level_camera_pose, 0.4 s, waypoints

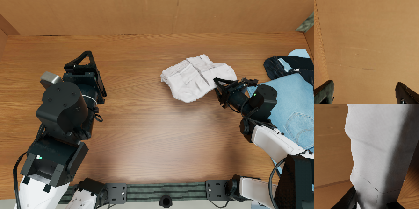R 224 635 329, -55 26 79, 8 96 -26, 19. L -165 406 261, -4 22 97, 0 -97 22, 59. Camera 801, 0 94 35, 100 0 0
R556659332445526579508596474019 L459601315496522597500403522059

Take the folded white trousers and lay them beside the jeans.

R560676318446541573513590459000 L459601315496523597500403523060
